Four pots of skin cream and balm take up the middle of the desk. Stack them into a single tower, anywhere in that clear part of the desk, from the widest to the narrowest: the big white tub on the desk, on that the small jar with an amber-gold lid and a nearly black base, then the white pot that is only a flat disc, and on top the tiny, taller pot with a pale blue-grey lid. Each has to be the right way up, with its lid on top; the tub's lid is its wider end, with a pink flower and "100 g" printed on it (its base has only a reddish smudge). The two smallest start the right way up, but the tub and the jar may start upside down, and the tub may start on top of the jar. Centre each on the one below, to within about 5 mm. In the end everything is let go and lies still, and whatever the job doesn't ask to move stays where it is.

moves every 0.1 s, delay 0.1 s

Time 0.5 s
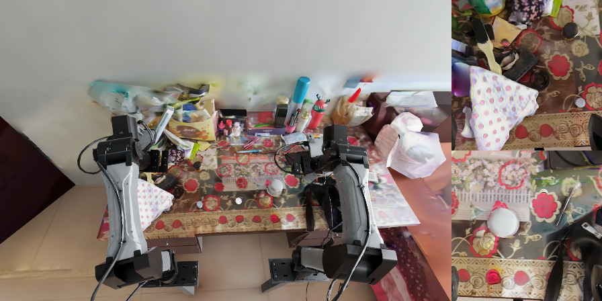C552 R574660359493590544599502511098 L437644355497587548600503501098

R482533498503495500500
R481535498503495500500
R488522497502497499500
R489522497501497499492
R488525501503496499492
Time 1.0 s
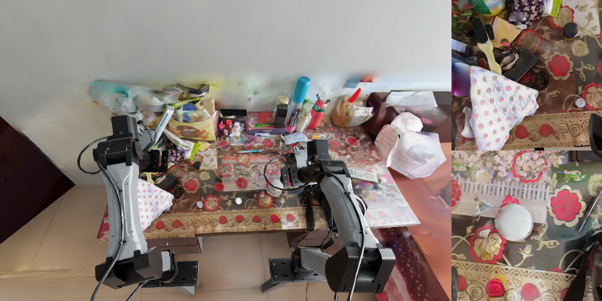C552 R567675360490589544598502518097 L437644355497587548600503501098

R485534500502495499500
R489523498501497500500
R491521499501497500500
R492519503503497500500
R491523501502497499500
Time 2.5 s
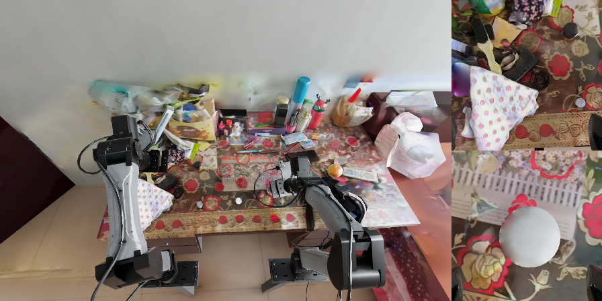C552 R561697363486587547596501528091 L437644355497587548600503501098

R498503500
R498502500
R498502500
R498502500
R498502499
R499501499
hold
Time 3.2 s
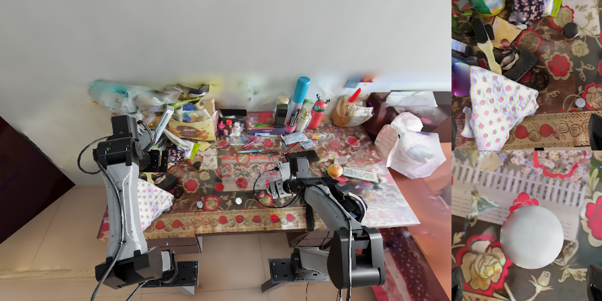C552 R560698363485587546596500529091 L437644355497587548600503501098

hold
hold
R499513508
R498525516
R499524510
R499523507
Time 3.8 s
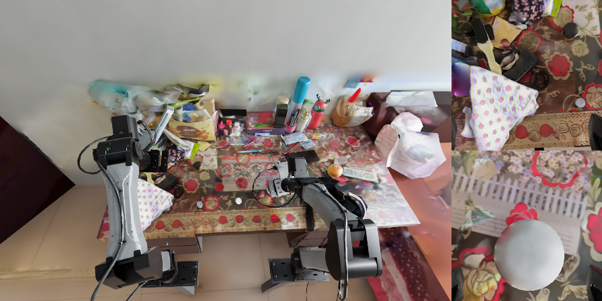C552 R560703366485587548596500530091 L437644355497587548600503501098

R499520512
R499519511
R499517505
R500507503
R500503501
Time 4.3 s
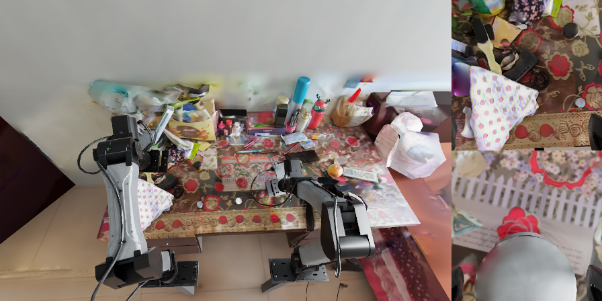C552 R559711370485587547595500530091 L437644355497587548600503501098

hold
hold
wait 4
R500500500500500501460
R500500500500500501460
R501500500500500500482
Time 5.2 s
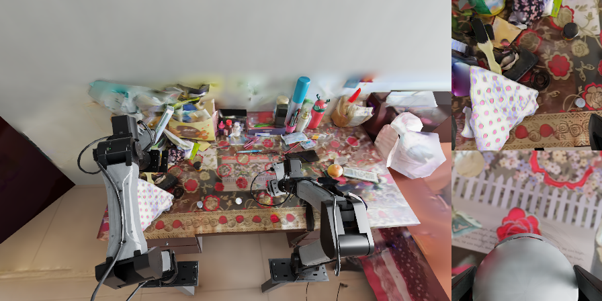C552 R559711371485587547595500530066 L437644355497587548600503501098

R501500500500500500490
R501500500500500500490
R500500500500500500490
R500490502503500501490 L504502502498499496500
R500480504507500501490 L508504504497497492500
R496470505507500506490 L515506507495495486500
R492461505507499510490 L521503510495493481500
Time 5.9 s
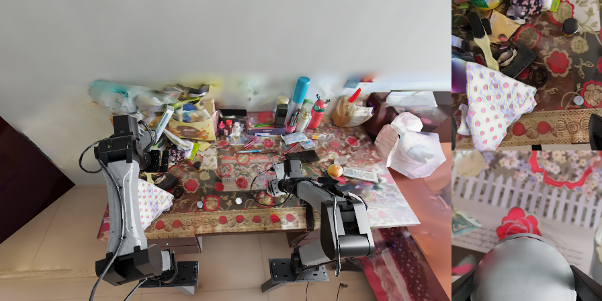C552 R559710370485587547595500530062 L438647355499590544600499503098

R483456507507498517490 L526501512495492478500
R477450513509498523490 L530501513495491476500
R471447515509498527490 L531501513494491475500
R468447512508497528490 L531501513494490475500
R465449510507497529490 L532501514494490474500
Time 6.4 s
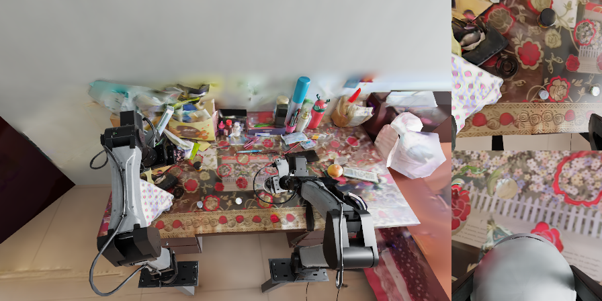C552 R553701370468581549593517532062 L445651359518593533596476516098

R464448510507497530490 L533501513494490474500
R464448511507497530490 L533500513493491474500
R463448509507497530490 L533500512493491473500
R462450506506496530490 L533501512492491473500
R461454502504496530490 L533501512492491473500
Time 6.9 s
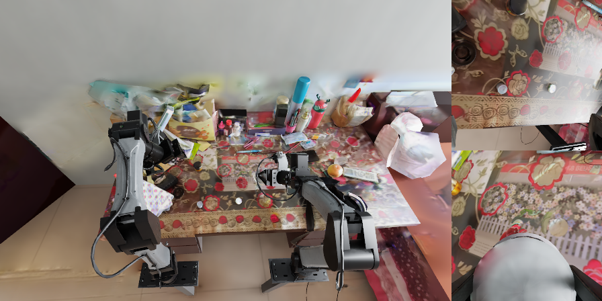C552 R543690375444562555583543536062 L455655363540588526582453532098

R459460496501495530490 L533504513491491473500
R459466493498494530490 L533506513490491472500
R460469492497494529490 L533506512490491472500
R461474493495494529490 L534504511490491472500
R462481493492493528490 L534503510489491472500
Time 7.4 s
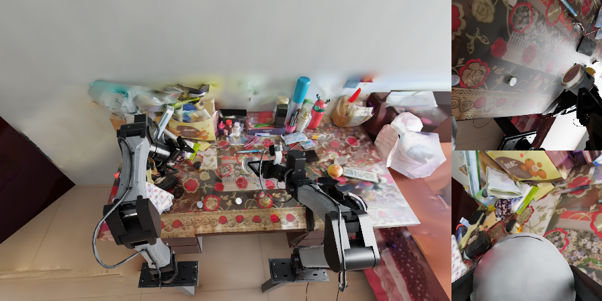C552 R528675379425531558562562547062 L464659368561575523560436548098

R464485494490493527490 L533503509488491471500
R464486495490494526490 L532503509487491471500
R464487496490494525490 L532503508487492471500
R476494497489496518490 L525499504489495478500
R480497500490497516490 L524498502489495479500
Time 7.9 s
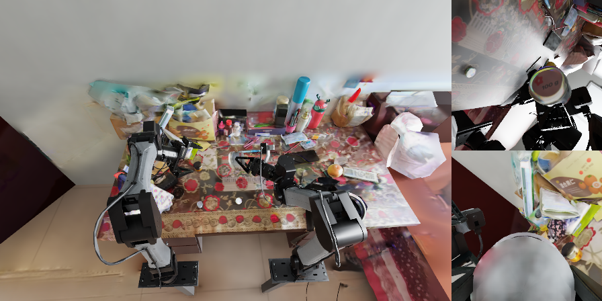C552 R514668379414502551534577554062 L474663373578558524534429561098

R481493502494499515490 L523497504491495480500
R480494503494499514490 L522498501490495480500
R485495504494500511490 L521495499490496481500
R490492506496501510490 L519492498491497483500
R492490507498502508490 L519489496492498484500
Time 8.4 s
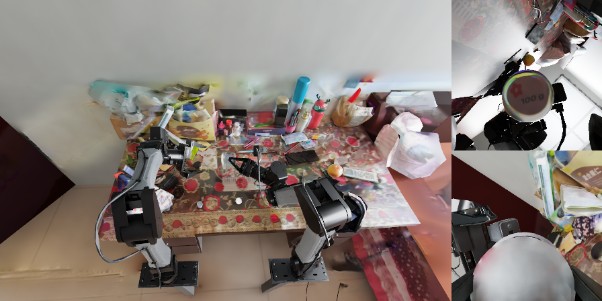C552 R506669378412491547518584551062 L480667376586544526515430570098

R492490507499502507490 L517488495494498486500
R493488506500501506490 L514487494495499488500
R495487506501501505490 L514487493495499489500
R497486507501502504490 L514488494495499489500
R497485506502502504490 L514489494495499489500
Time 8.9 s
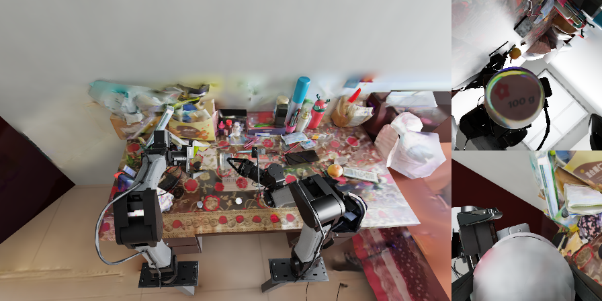C552 R505670378413488547514586548062 L484667378589535528503432574098

R497485506503502503490 L511490493495500491500
R497485506503501503490 L509489492496501493500
R498487505502501502490 L507488492498502496500
R499492503 L507487492501503497500
R500495501 L506487493502503497500
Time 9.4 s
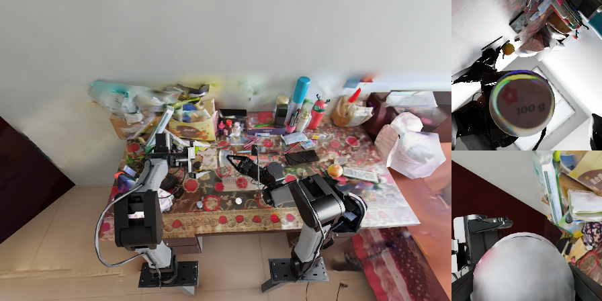C552 R504667380414485548513586550062 L485668378590531529497437577098

R500497500 L506487493502503497500
R500497500 L505489494502503498500
R500497499 L503494496
R500497499 L502497499
R500497499 L500498501
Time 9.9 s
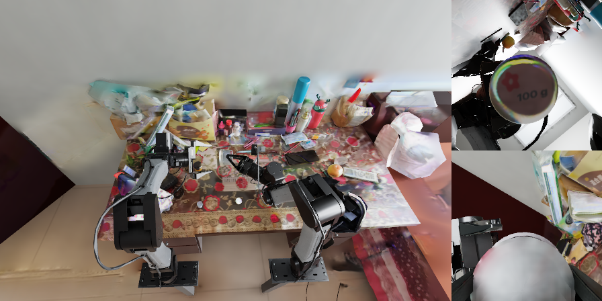C552 R504667380414485548513586549062 L487665376592529527497436577098

R500497499
R500497499 L500498501
R500497499 L500498502
R500497499 L500498502
R500497499 L499498502
R500498499 L499499502
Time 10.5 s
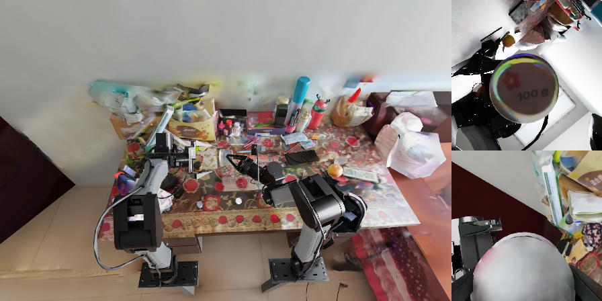C552 R504667380414485548513586549062 L487665376592529527498436577098

L500500501
hold
hold
L511505505
L523509509
L529515509496499500500
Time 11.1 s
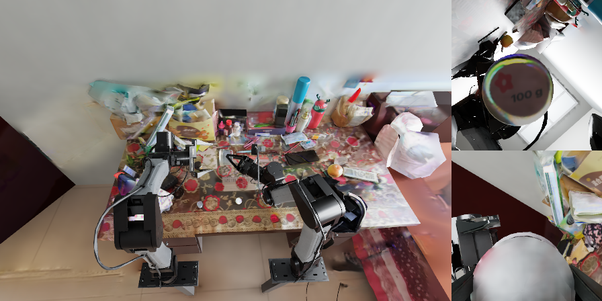C552 R504666380414485548513586550062 L489663377592527527499431572098

L527525507489497499500
L518527506487495499500
L512529506487495500500
L505526504488495501500
L501524503490496501500
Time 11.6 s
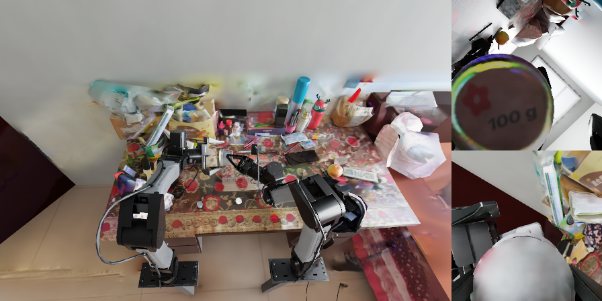C552 R504666380414485548513586550062 L499663379593526527499430571098

L498522502492497501500
L498521501493498501500
L498520501493498501500
L498520501493498501500
L499517500494498500500
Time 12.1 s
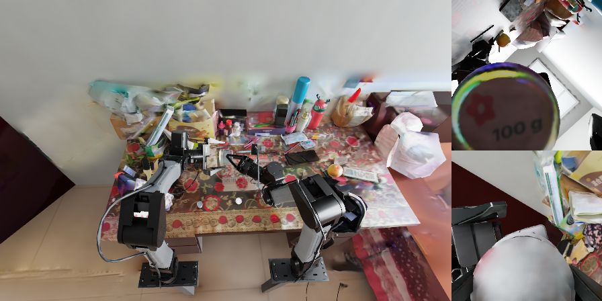C552 R504666380414485548513586550062 L500665380592527527498432574098

L499511500496498500500
L499504500499499500460
L500500501500500500460
L500500500500500500482
L500500500500500500490
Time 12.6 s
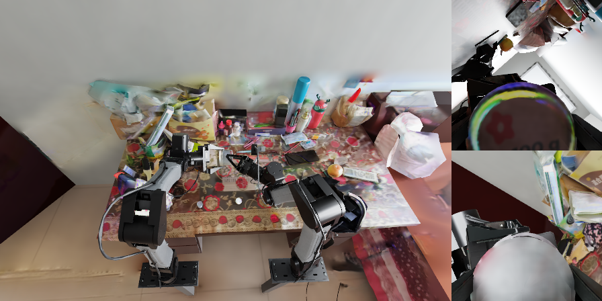C552 R504666380414485548513586549062 L499669380592529527497436577069

L500500500500500500490
L500500500500500500490
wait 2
R500500500501500500529
R500500500501500500529
R500501501500500500517
R500502501 L501497499
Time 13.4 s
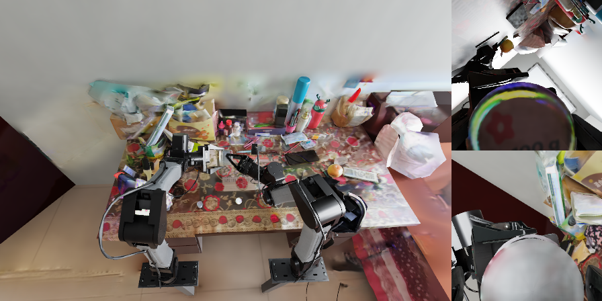C552 R504666379414484548512585551090 L499670380591529528497436577069

R500502501 L501497498
R500502501 L501497499
R511501500499500499500 L495499499502502502490
R521500500499500498500 L490501498503503505490
R525500498498500490500 L488501501508505511490
R525503496496501483500 L486496507516507516490
R522500491500500479500 L487497511521509520490
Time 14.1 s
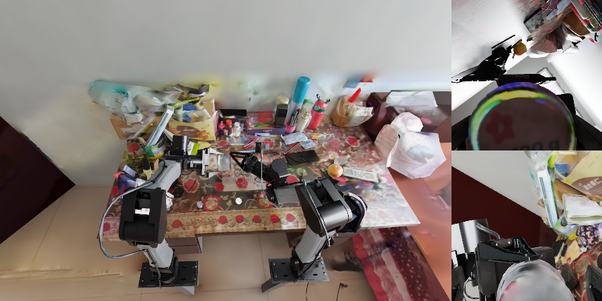C552 R509666381414492551519587545090 L498674376590538522504442582069

R521495491505499477500 L488501511523510522490
R521491495507498476500 L490506511523510524490
R520486497510498476500 L492508510522510525490
R520484498511497476500 L494509510520510525490
R520486499510498476500 L497509509519511525490
